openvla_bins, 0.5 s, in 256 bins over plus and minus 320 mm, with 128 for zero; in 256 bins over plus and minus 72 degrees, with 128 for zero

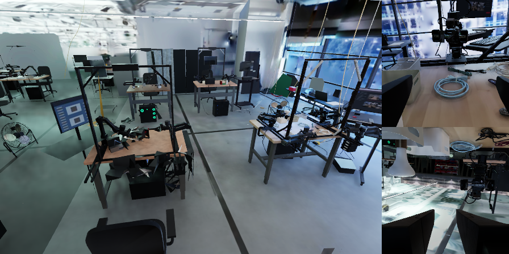R 1920 -213 2968, -99 4 15, -11 48 -87, 28. L 1513 -191 2863, 98 -8 20, 22 51 -83, 80. Camera 1279, 0 -90 -43

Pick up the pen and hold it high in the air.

143 139 94 151 95 94 83 149 112 121 124 131 128 255
